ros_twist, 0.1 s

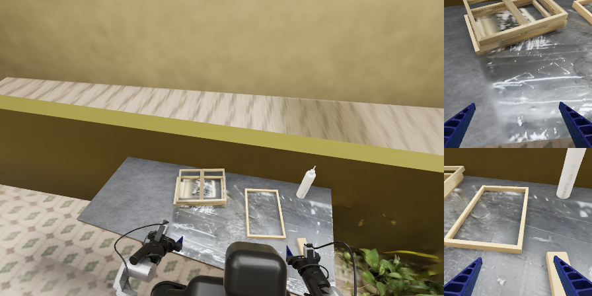R 346 -298 145, 91 18 -37, 20 -98 0, 88. L 345 313 154, 80 -22 -56, -28 -96 -1, 103. Camera -114 60 1245, 70 4 -71, 9 -100 3

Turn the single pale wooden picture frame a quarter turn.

right_twist: {linear: {x: 0.057, y: 0.006, z: 0.001}, angular: {x: 0.00, y: 0.00, z: 0.00}}
right_gripper: {position: 0.088}
left_twist: {linear: {x: 0.000, y: 0.000, z: 0.000}, angular: {x: 0.00, y: 0.00, z: 0.00}}
left_gripper: {position: 0.103}
